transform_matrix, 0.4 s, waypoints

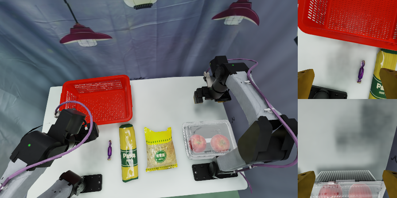R 305 -320 125, 0 0 -100, -4 -100 0, 92. L 190 248 192, 39 9 -92, 23 -97 0, 92. Camera 32 -19 803, 42 -3 -91, -9 -100 -1
right matrix: 0.999 -0.039 -0.003 0.305 -0.039 -0.999 -0.004 -0.320 -0.003 0.005 -1.000 0.125; gripper: 0.092
left matrix: 0.892 0.229 0.391 0.190 0.210 -0.973 0.091 0.248 0.401 0.001 -0.916 0.192; gripper: 0.092

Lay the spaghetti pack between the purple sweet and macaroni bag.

right matrix: 0.999 -0.039 -0.004 0.305 -0.040 -0.999 -0.006 -0.320 -0.004 0.006 -1.000 0.126
left matrix: 0.917 0.162 0.364 0.181 0.146 -0.987 0.071 0.249 0.371 -0.012 -0.929 0.191; gripper: 0.093
